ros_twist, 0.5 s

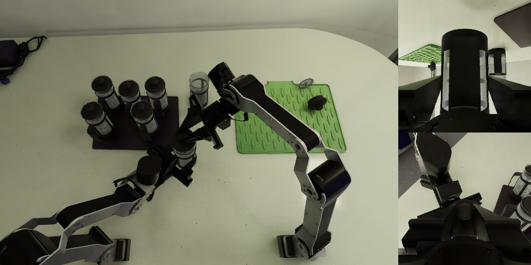R 277 54 244, -34 81 -48, 92 39 1, 26. L 278 51 119, 68 -59 -43, 66 75 0, 69. Camera -4 6 867, 42 0 -91, -2 -100 -1

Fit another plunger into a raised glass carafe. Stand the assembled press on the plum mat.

right_twist: {linear: {x: 0.000, y: 0.001, z: -0.043}, angular: {x: 0.00, y: 0.00, z: 0.00}}
right_gripper: {position: 0.000}
left_twist: {linear: {x: 0.000, y: 0.000, z: 0.000}, angular: {x: 0.00, y: 0.00, z: 0.00}}
left_gripper: {position: 0.027}
